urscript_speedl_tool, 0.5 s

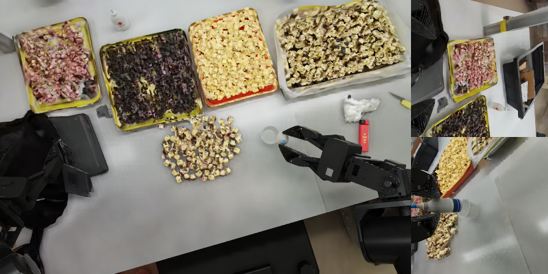R 131 755 58, -62 70 34, -26 23 -94, 24. L -436 732 54, 0 59 81, 100 -1 1, 92. Camera 861, -6 99 9, 100 7 0

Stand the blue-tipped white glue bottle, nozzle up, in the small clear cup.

speedl(in_tool([-0.004, -0.005, 0.048, -0.13, -0.15, 0.40]), a=5) # right
rq_move(222) # right
speedl(in_tool([0.000, 0.000, 0.000, 0.00, 0.00, 0.00]), a=5) # left
rq_move(0) # left
